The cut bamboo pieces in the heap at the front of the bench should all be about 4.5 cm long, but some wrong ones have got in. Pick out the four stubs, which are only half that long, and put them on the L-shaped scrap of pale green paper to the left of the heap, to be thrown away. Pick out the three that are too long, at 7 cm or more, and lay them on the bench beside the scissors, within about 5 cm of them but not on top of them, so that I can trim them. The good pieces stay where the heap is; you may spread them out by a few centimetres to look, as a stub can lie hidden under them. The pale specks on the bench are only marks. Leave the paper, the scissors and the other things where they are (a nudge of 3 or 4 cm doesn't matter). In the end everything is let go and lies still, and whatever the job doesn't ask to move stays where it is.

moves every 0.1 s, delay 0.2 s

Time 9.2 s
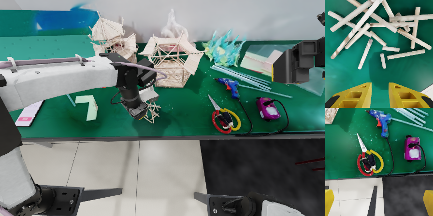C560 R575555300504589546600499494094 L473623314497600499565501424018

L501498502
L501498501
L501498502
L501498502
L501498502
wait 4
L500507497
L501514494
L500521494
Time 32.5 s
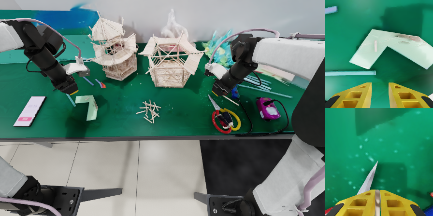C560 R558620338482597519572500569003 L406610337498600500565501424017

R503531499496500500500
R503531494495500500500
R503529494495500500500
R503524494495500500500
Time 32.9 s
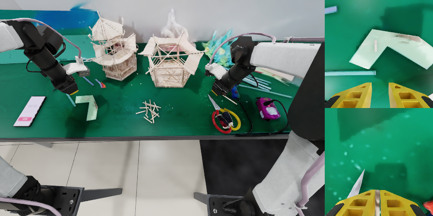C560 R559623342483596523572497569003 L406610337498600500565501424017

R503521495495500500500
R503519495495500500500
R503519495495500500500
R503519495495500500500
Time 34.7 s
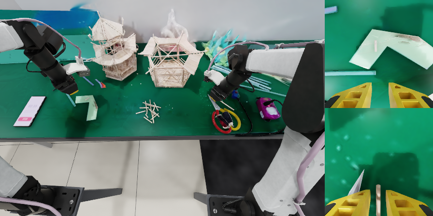C560 R560630340483597518572500569015 L406610337498600500565501424017

R474462498508496498500
R464477489503493497500
R455486482499492496500
R458488481498493495500
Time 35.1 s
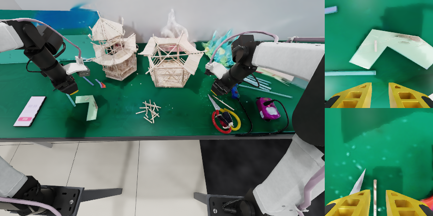C560 R557620342483595525571494571015 L406610337498600500565501424017

R461486483499494494500
R462484485500494494500
R462483486500494494500
R461482489501494494500
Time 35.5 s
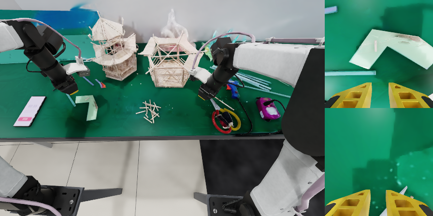C560 R543621335484597517561497579015 L406610337498600500565501424017

R459480493502495495500
R458479498503495495500
R458483498502495495500
R457488498501494495500
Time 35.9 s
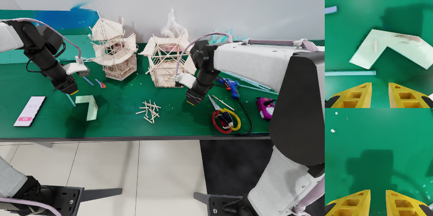C560 R529619329487599510553498585015 L406610337498600500565501424017

R458495497499494494500
R457497497499494494500
R456496499499494494500
R458495500500495495500
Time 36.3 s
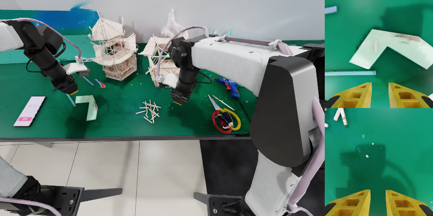C560 R516616326491599506544499590015 L406610337498600500565501424017

R470496503501497496500
R477503502501498497500
R481508503501498496500
R481510501501498496500
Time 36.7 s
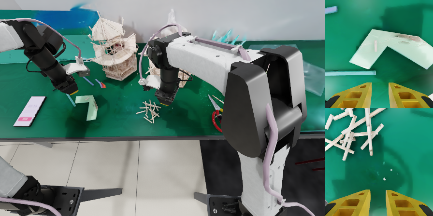C560 R503615325494600502536501593015 L406610337498600500565501424017

R481510500501497496500
R485506500501498497500
R490505502
R494505502
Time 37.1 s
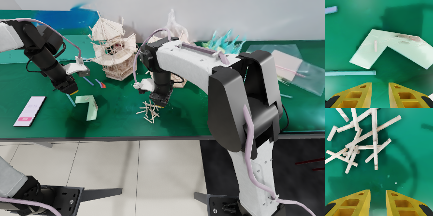C560 R499619325496600499533502594015 L406610337498600500565501424017

R495506502
R496509501
R496511501
R497512499
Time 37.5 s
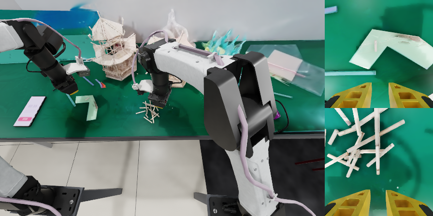C560 R498620325497600499532502595015 L406610337498600500565501424017

R499512497500500497500
R499510497
R499508497
R499507497
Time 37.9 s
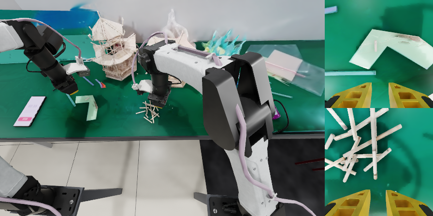C560 R497622326496600500532501595015 L406610337498600500565501424017

R498507497
R498507497
R498505497
R499504498
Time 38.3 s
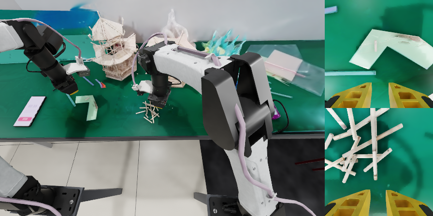C560 R497622326497600500532501595015 L406610337498600500565501424017

hold
hold
hold
hold
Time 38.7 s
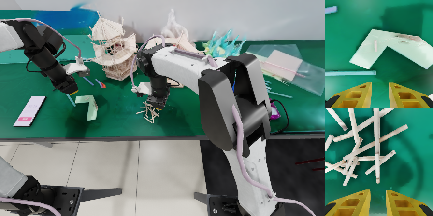C560 R497623325498600500532500595015 L406610337498600500565501424017

hold
R499506499
R498513498
R499515497
R500514497
